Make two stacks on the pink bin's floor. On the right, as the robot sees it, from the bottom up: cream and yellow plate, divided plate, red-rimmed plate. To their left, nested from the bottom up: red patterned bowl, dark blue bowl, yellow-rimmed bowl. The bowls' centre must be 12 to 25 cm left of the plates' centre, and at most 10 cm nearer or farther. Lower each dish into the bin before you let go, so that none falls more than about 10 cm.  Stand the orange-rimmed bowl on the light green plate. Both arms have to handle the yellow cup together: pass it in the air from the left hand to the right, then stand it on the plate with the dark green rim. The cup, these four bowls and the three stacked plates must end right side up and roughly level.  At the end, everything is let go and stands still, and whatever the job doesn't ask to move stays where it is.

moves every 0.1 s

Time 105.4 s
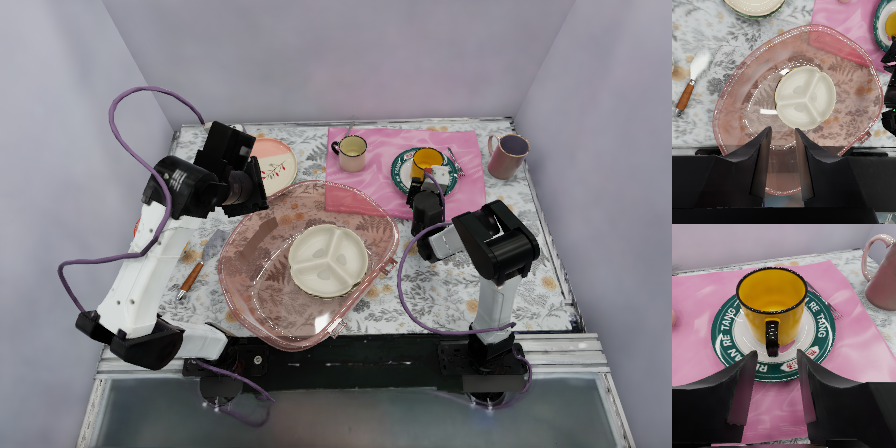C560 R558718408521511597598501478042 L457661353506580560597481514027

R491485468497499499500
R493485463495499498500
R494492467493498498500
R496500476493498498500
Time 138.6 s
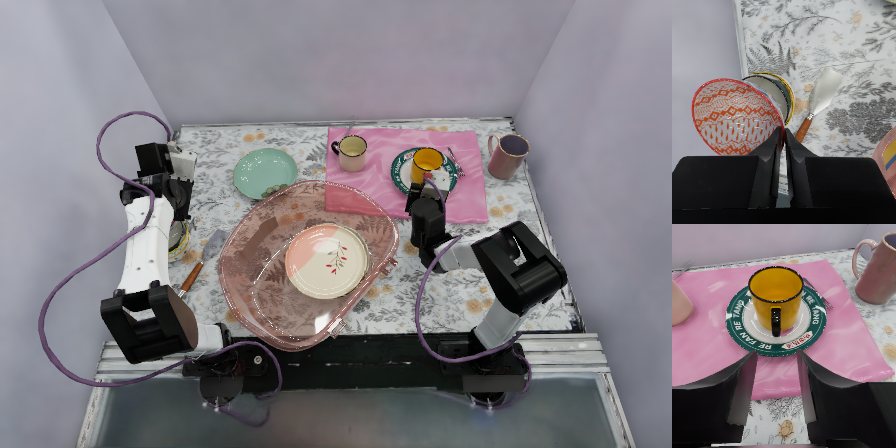C560 R556713398521515597598499479042 L401693368475582551595530498003

L542486477497503498498
L539488475496502498498
L538488475496501498498
L537488474496501498498
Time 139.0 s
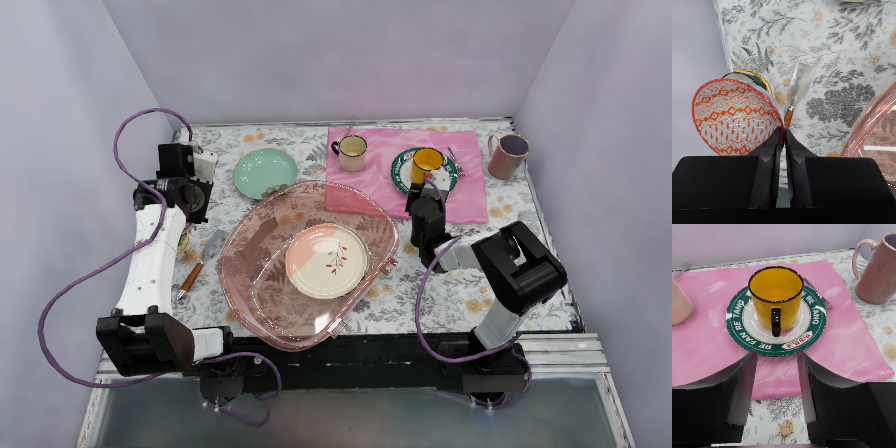C560 R556713398521515597598499479042 L414688364480582553595530491003

L536487473496501499498
L535487473496501499498
L534487472495500500498
L533488472495499500498
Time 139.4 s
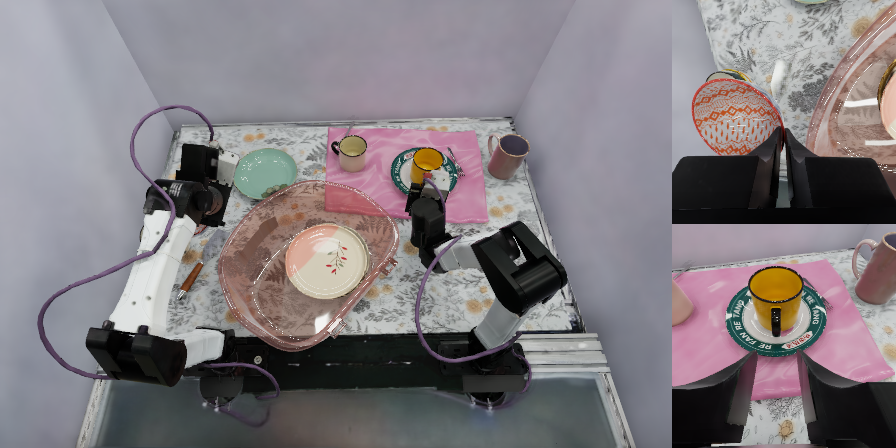C560 R556713398521515597598499479042 L427682359484582555594529484003

L532489472495499500498
L531490472495499501498
L529492471495498501498
L529493472495498502498
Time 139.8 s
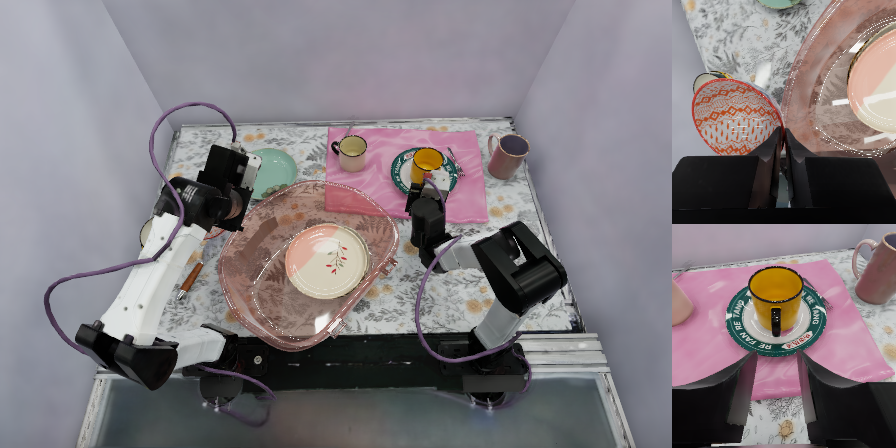C560 R556713398521515597598499479042 L440677354490582557594527478003

L529498474494498502498
L530502476494499503498
L530510478494499503498
L530516480494499503498
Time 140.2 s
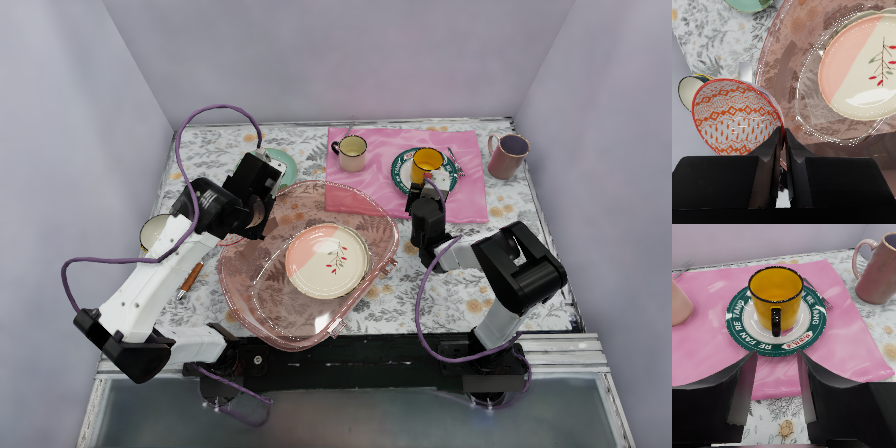C560 R556713398521515597598499479042 L453675348495582556593525471003

L527522481495499502498
L525527484495499503498
L522535484495500503498
L520542484496500504498
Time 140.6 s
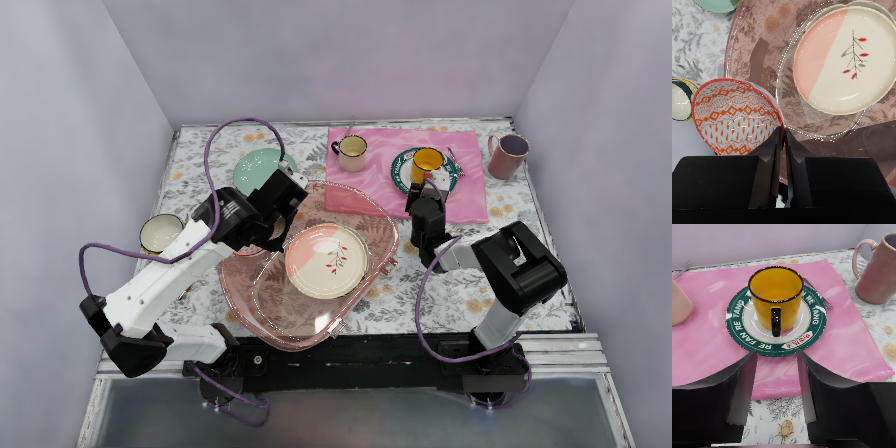C560 R556713398521515597598499479042 L463680343501584555591522466003

L517546482496500503498
L513545481497500503498
L506543478498499502498
L500541476498499501498
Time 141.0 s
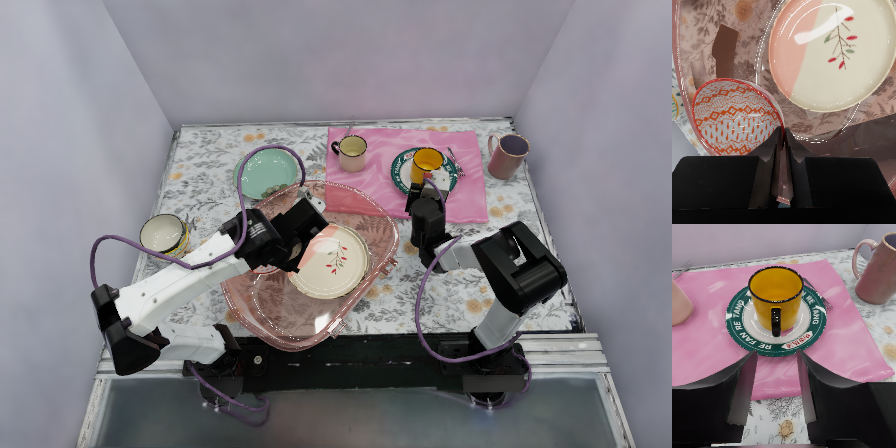C560 R556713398521515597598499479042 L470692337503586552590521461003

L494541474498498502498
L491541474498497503498
L489544475497496505498
L487546477496495507498
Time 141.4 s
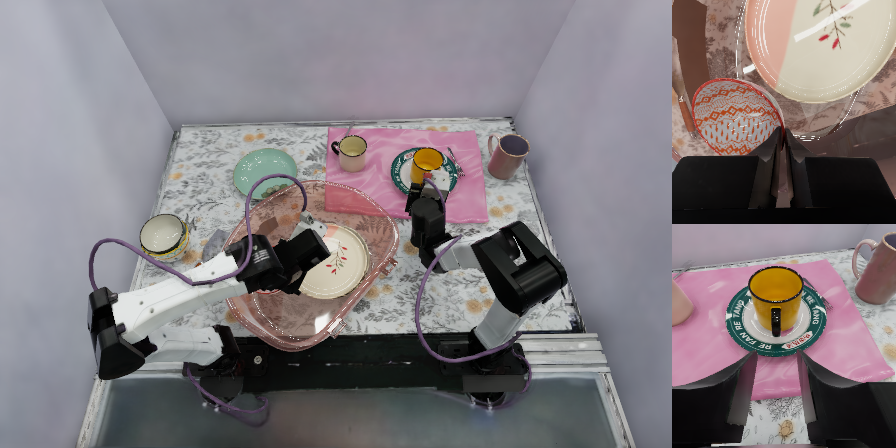C560 R556713398521515597598499479042 L470703329505587550589519459003

L486535485497494507498
L486533490498494507498
L487531494498494507498
L486535494498495509498
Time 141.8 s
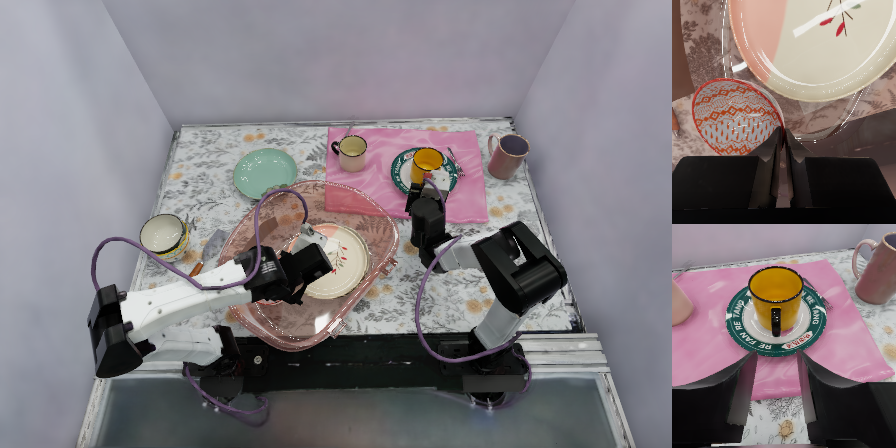C560 R556713398521515597598499479042 L470711327503588548590518461003

L485529494497496509498
L486527495498496509498
L486525495498497508498
L485526495498497509498
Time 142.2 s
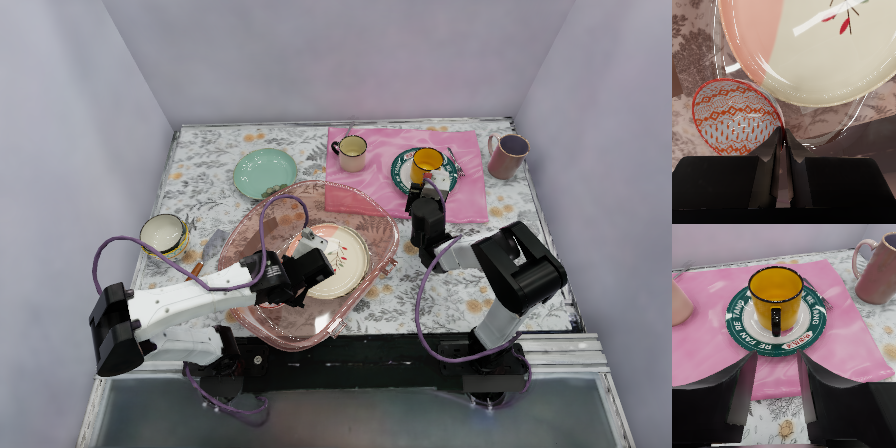C560 R556713398521515597598499479042 L470715327503588548591518462003

L484526494498498509498
L485524495498498509498
L486523495498498508498
L487523495499498508498
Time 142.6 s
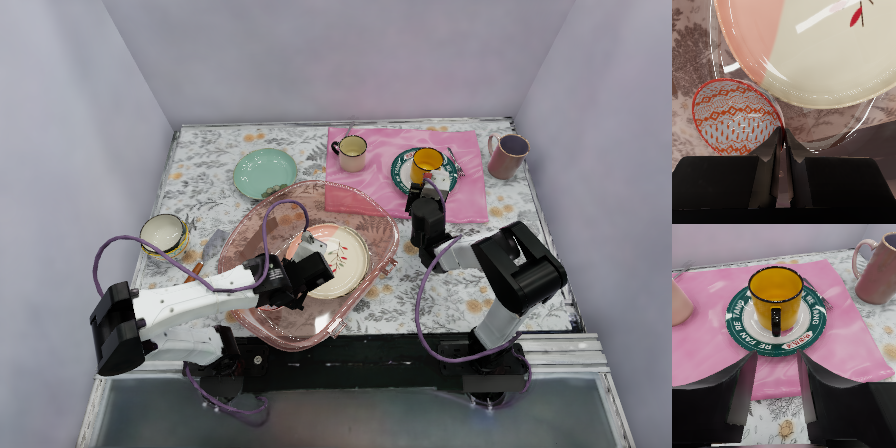C560 R556713398521515597598499479042 L469718326501588548591519462003

L488522495499498507498
L488521495498498507498
L488520494497498507498
L488519493496498507498
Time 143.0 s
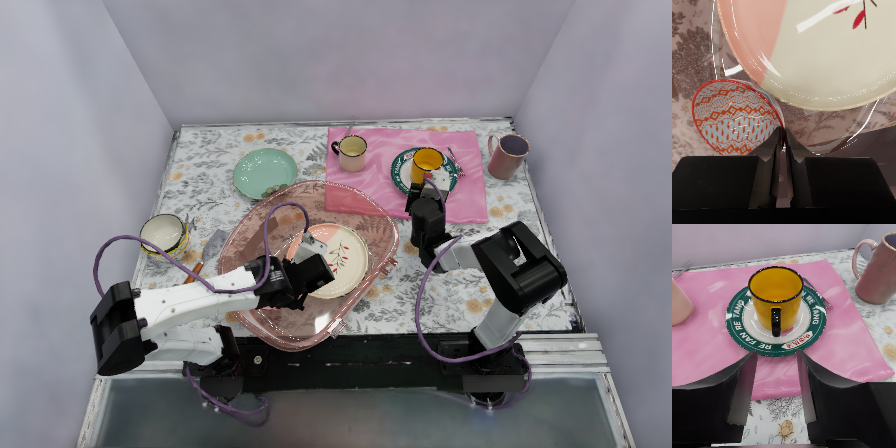C560 R556713398521515597598499479042 L469719327501587550591520463003

L488519492496498507498
L488519492496498507498
L488519492496498507498
L488516493496499507498
